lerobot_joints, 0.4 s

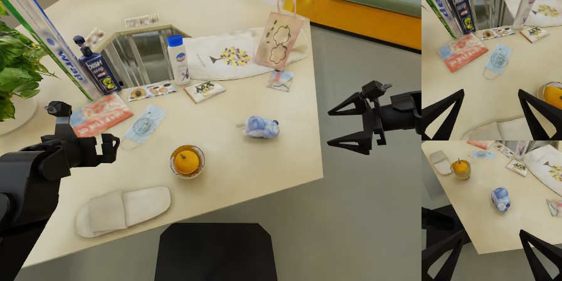R joints -30 70 44 -95 -58 50 27, 475 -296 182, 25 67 -70, 94 -34 0, 99. L joints -15 -37 -1 129 30 24 -63, 439 321 164, 70 1 -71, 2 -100 1, 99. Torso joints 52. Base. Camera 219 23 549, 50 0 -86, 0 -100 0
{"right_j1.pos": -29.6, "right_j2.pos": 70.4, "right_j3.pos": 44.1, "right_j4.pos": -94.6, "right_j5.pos": -57.7, "right_j6.pos": 50.3, "right_j7.pos": 26.8, "right_grip.pos": 99, "left_j1.pos": -15.2, "left_j2.pos": -37.0, "left_j3.pos": -0.8, "left_j4.pos": 129.2, "left_j5.pos": 30.0, "left_j6.pos": 24.4, "left_j7.pos": -62.8, "left_grip.pos": 99, "t1.pos": 51.9, "forward.pos": 0.0, "left.pos": 0.0, "turn_left.pos": 0.0}

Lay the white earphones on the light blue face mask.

{"right_j1.pos": -29.6, "right_j2.pos": 70.4, "right_j3.pos": 44.1, "right_j4.pos": -94.6, "right_j5.pos": -57.7, "right_j6.pos": 50.3, "right_j7.pos": 26.8, "right_grip.pos": 100, "left_j1.pos": -15.4, "left_j2.pos": -37.3, "left_j3.pos": -0.7, "left_j4.pos": 129.9, "left_j5.pos": 30.0, "left_j6.pos": 24.4, "left_j7.pos": -62.8, "left_grip.pos": 99, "t1.pos": 51.9, "forward.pos": 0.0, "left.pos": 0.0, "turn_left.pos": 0.0}
